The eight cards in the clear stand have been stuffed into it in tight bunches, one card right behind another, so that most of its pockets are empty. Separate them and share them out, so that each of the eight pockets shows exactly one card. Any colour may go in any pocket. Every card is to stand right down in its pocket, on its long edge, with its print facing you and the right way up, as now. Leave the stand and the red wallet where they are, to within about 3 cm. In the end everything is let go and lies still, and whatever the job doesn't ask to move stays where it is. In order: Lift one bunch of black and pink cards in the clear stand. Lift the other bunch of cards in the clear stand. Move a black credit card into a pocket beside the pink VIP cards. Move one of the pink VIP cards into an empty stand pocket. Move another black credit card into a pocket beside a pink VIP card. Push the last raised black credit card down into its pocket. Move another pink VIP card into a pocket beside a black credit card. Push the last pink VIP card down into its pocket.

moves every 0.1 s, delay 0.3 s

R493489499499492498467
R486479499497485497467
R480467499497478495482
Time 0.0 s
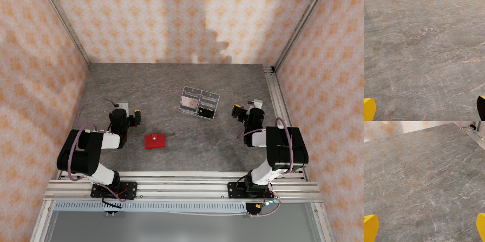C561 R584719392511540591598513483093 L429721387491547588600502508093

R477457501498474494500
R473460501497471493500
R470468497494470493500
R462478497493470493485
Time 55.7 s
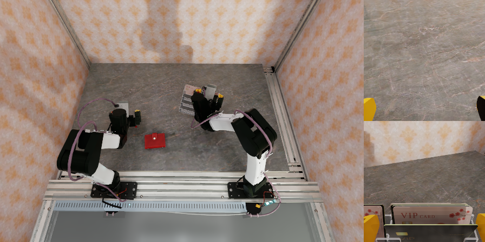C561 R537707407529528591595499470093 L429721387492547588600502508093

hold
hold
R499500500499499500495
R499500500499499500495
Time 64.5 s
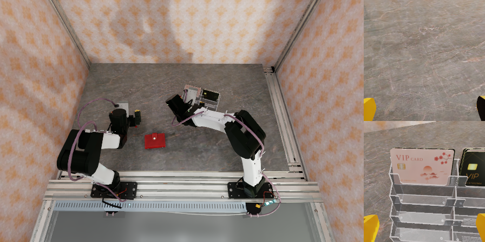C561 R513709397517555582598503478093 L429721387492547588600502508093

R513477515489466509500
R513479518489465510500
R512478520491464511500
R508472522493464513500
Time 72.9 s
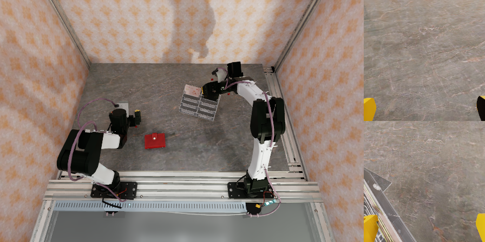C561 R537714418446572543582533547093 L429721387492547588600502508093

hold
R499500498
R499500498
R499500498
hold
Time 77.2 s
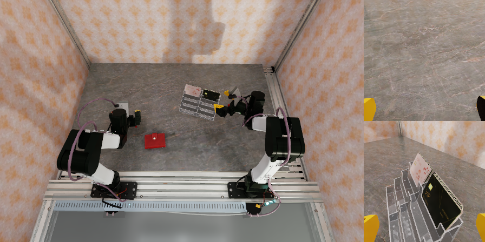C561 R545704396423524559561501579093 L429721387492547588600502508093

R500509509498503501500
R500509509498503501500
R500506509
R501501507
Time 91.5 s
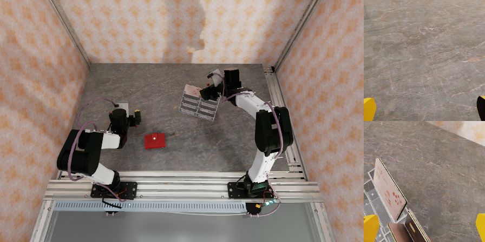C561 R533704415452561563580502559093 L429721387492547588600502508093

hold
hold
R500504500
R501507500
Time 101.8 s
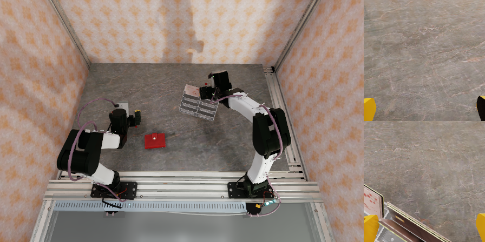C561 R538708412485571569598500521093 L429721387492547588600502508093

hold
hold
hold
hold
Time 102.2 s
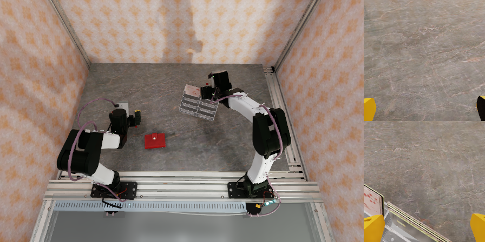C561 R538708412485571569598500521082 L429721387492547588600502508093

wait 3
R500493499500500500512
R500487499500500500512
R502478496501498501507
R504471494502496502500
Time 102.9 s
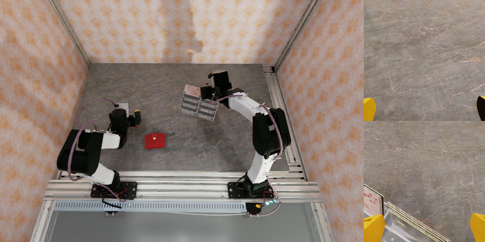C561 R538708412485571569598500521084 L429721387492547588600502508093

R508470492505491503500
R513474490507488505500
R516489486509484506500
R514502484511481507500
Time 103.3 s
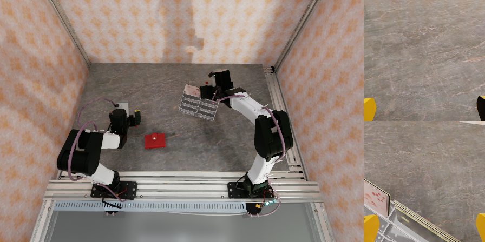C561 R539702411482569571597501523093 L429721387492547588600502508093

R509505485513478508500
R506500487516476509500
R503493488519475510500
R501490487520474510500
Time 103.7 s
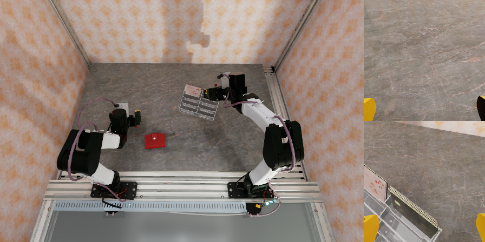C561 R547701405468562572593506536093 L429721387492547588600502508093

R497493484521474510500
R494496482521473510500
R491498482520474510500
R490499485519476509500
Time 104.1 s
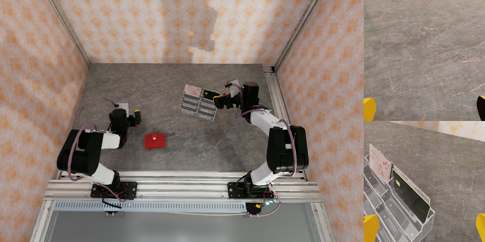C561 R551703401452550572585509551093 L429721387492547588600502508093

R490502490514481507500
R489508495509486505500
R488509500506489504500
R490512502504491503500
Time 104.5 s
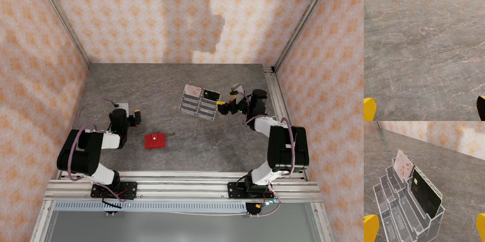C561 R550702396434532568573505569093 L429721387492547588600502508093

R492514501501494502500
R492512501500495501500
R491510503499496501500
R491513504498497501500
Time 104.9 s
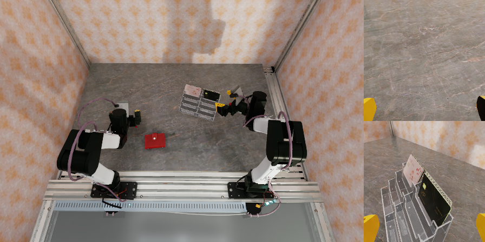C561 R548703397427525564566502575093 L429721387492547588600502508093

R489514505497497501500
R491511505498498501500
R494509505
R497508506
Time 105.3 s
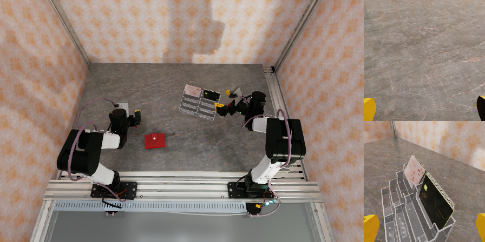C561 R546704397425523562564501577093 L429721387492547588600502508093

R498509505497499501500
R498509505497499501500
R498509505496499501500
R498507504497499501500
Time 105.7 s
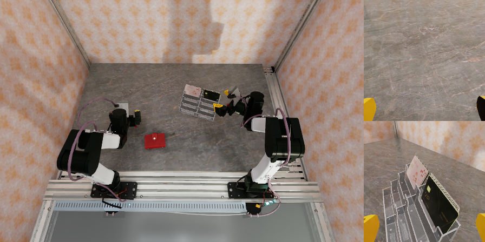C561 R545704397425523562564500577093 L429721387492547588600502508093

R498503502
R498502500
R498501499
hold
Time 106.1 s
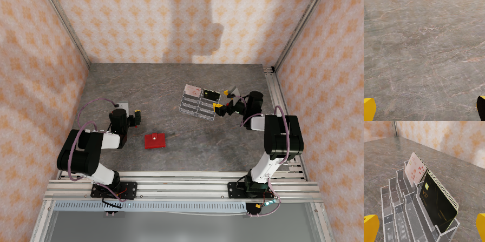C561 R545706398425524562564501577093 L429721387492547588600502508093

hold
hold
hold
R499503500
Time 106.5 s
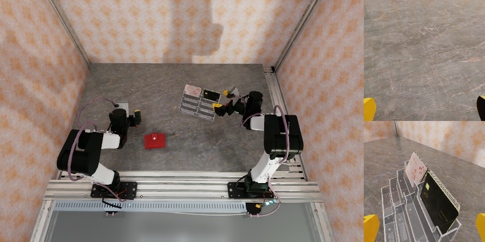C561 R544706398424524561563502577093 L429721387492547588600502508093

R497506500
R497506500
R496504502
R496501503
R498500503
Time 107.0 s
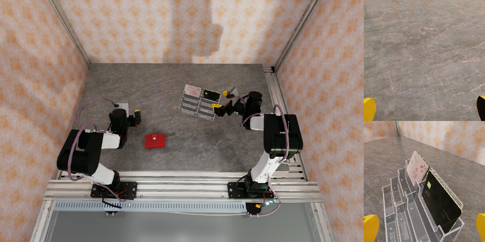C561 R544707398424524560563503578093 L429721387492547588600502508093

R500499504
R502498504502503499500
R502498504502503499500
R503498504502503499500
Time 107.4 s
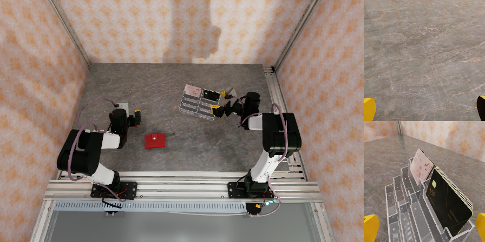C561 R542708398423524559561504579093 L429721387492547588600502508093

R503499504502503499500
R503499504501503499500
R503500503
R502501502
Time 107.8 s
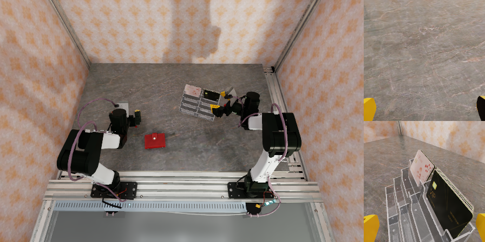C561 R542708398423524559561504579093 L429721387492547588600502508093

hold
hold
hold
hold
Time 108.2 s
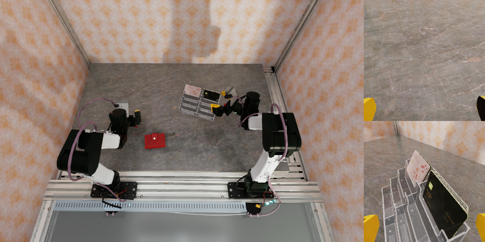C561 R542708399424524561563503578093 L429721387492547588600502508093

hold
R500500499
hold
R500500499500500500460
R500500499500500500460
R500500499500500500460
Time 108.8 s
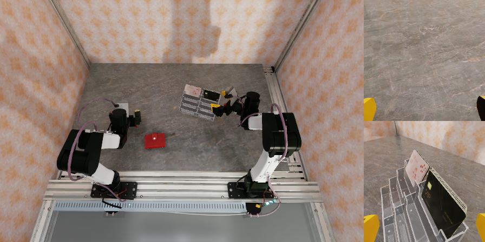C561 R542708399425524561563503577093 L429721387492547588600502508093

R500500499500500500479
R500500499500500500489
hold
hold
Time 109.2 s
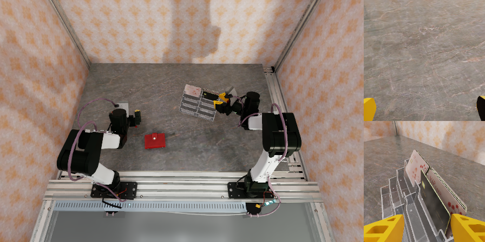C561 R542708399425524561563503577039 L429721387492547588600502508093

hold
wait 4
R500500499500500500515
R500500499500500500515
R500500499500500500508
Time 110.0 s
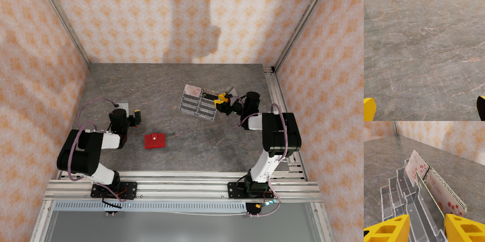C561 R542708399425524561563503577034 L429721387492547588600502508093

hold
hold
hold
R504497497
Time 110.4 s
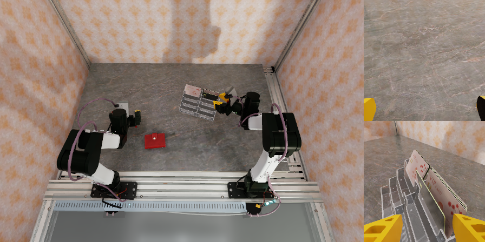C561 R542708399425524561563503577048 L429721387492547588600502508093

R507494495
R510485491
R512476489501501500500
R512470489500508500540
R508470488497513499540
R503482494495520499526
R500492501493525499506
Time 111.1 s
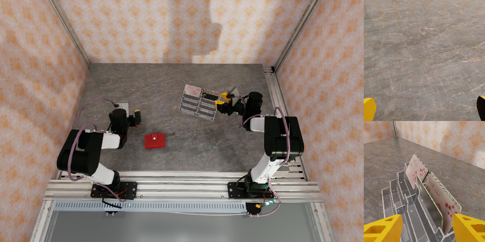C561 R545701397426522564565500576067 L429721387492547588600502508093

R498505507492528500500
R502510512492531500500
R506507514494533500500
R508501515496534500500
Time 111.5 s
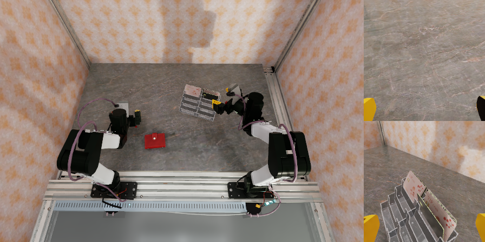C561 R542694395438522575577500564092 L429721387492547588600502508093

R509499514497535500500
R510497514498535500500
R510494516499535500500
R509492518499536500500
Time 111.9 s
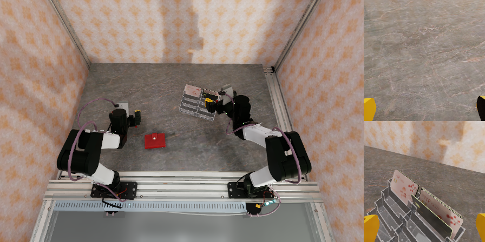C561 R539697397457527586590501545092 L429721387492547588600502508093

R509496518499536499500
R509501515497535499500
R509505514497535498500
R509506513497534498500
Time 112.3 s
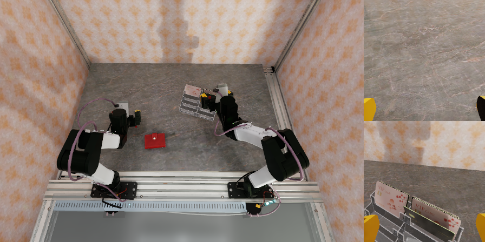C561 R537695399482527595598502518092 L429721387492547588600502508093

R507512511497529498500
R508516508497524497500
R508518506497519497500
R507515505498515497500
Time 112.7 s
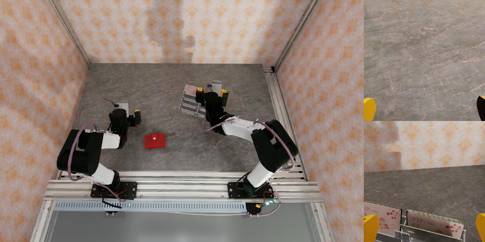C561 R536694403509527596599502490092 L429721387492547588600502508093

R505512505499511497500
R503511504499508497500
R502511504499506497500
R500511504499505498500
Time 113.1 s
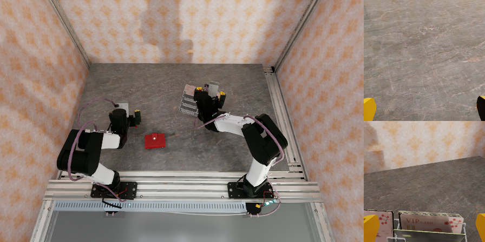C561 R536699405524528593597502475092 L429721387492547588600502508093

R500509505499504499500
R499505505500503499500
R499502505500503499500
R499500505501503499500
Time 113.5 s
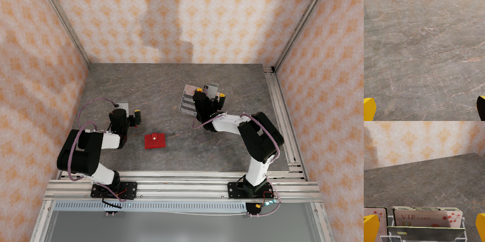C561 R537703405528529591596500471092 L429721387492547588600502508093

R499500505501503499500
R500501504500503498500
R500501504
R500501503
hold
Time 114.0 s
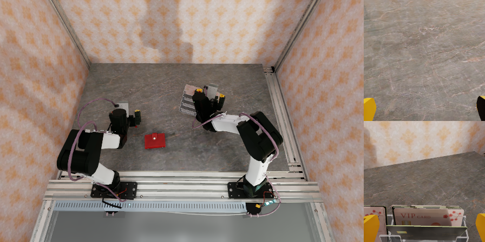C561 R537703405528529591596500470092 L429721387492547588600502508093

hold
hold
hold
hold
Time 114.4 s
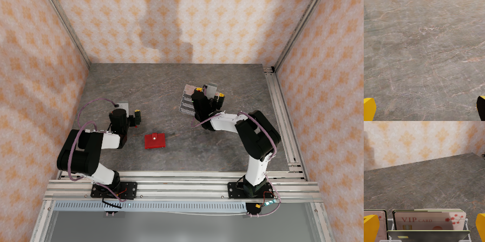C561 R537703406530528591595500468092 L429721387492547588600502508093

hold
hold
hold
hold
hold
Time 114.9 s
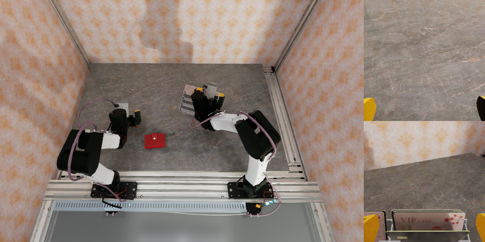C561 R537703406531528591595499468092 L429721387492547588600502508093

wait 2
R500502501
R500505501
R500508501
R500508501
R501506501
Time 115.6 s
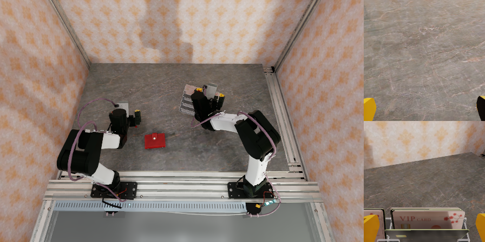C561 R537704406531529591595498468092 L429721387492547588600502508093

R501505501502499502500
R501506501503499502500
R501507500
R502507499
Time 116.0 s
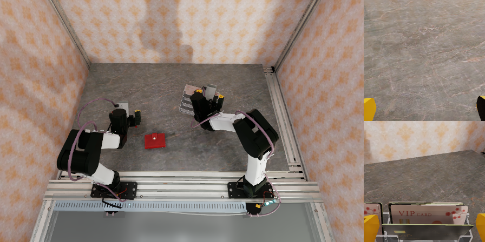C561 R537706406531530590595497468092 L429721387492547588600502508093

R503505498
R502503498
R503504498
R502503499
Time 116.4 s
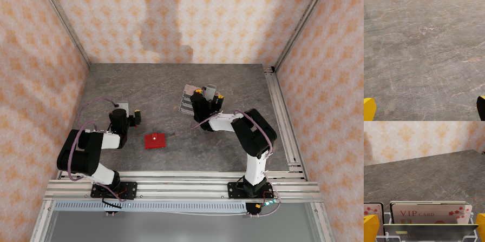C561 R537707407531529591595499468092 L429721387492547588600502508093

hold
hold
hold
hold
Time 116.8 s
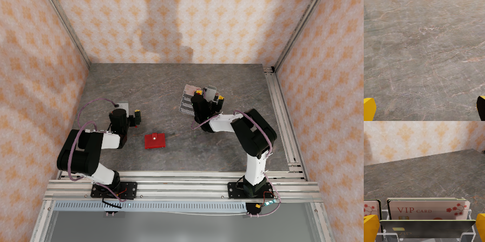C561 R537708406531528591595499468092 L429721387492547588600502508093

hold
hold
hold
hold
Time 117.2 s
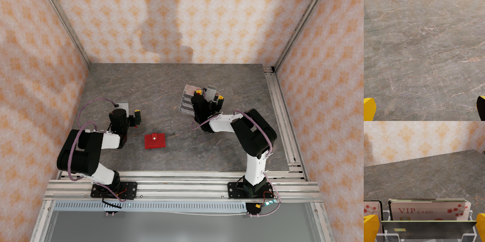C561 R537708406530528591595500469092 L429721387492547588600502508093

hold
R500500500499500500495
R500500500499500500495
R500500500499500500495
R501500499499501500495
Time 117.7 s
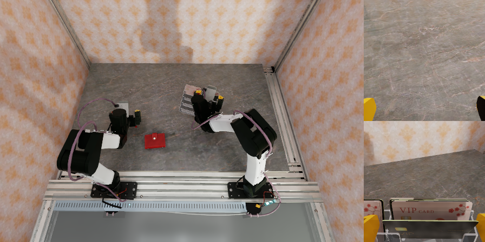C561 R537708406530528591595499469092 L429721387492547588600502508093

R501500499499501500495
R501500500500501500495
R501500500500501500495
R501500500500501500495
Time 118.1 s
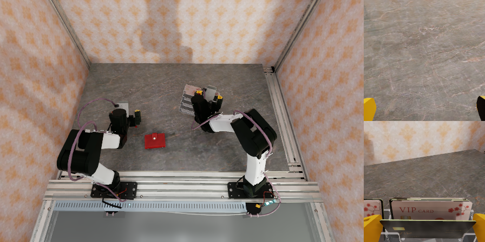C561 R536708406530528591595499469085 L429721387492547588600502508093

R501500500500501500508
hold
hold
hold
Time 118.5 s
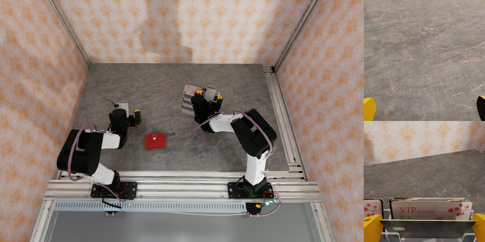C561 R536708406530528591595499469084 L429721387492547588600502508093

R502492500
R502484501
R503475501
R503467501
R504458501
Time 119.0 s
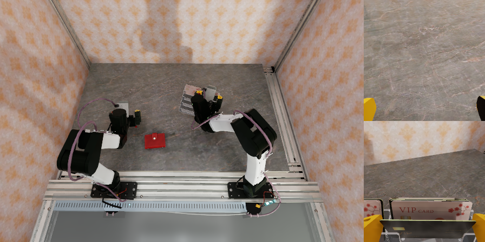C561 R536708406530529591595499469084 L429721387492547588600502508093

R503452503504500503500
R503451503504500503500
R503454503504500503500
R502461501503500503500
